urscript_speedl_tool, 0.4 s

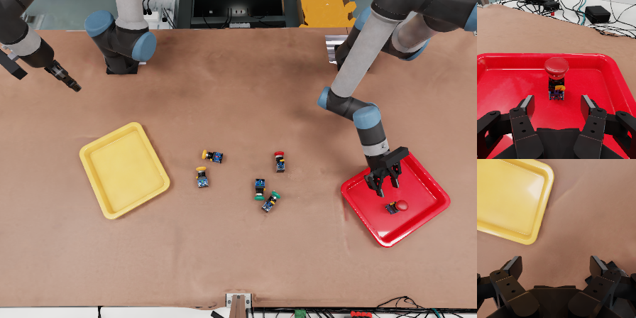R -539 646 487, 2 100 4, -76 -1 65, 85. L 519 869 189, 42 56 -71, -86 0 -51, 58. Camera 942, -1 94 33, 100 1 0

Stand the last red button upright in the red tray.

speedl(in_tool([0.000, 0.000, 0.000, 0.00, 0.00, 0.00]), a=5) # right
rq_move(0) # right
speedl(in_tool([-0.028, 0.071, -0.036, -0.08, -0.06, 0.03]), a=5) # left
rq_move(82) # left
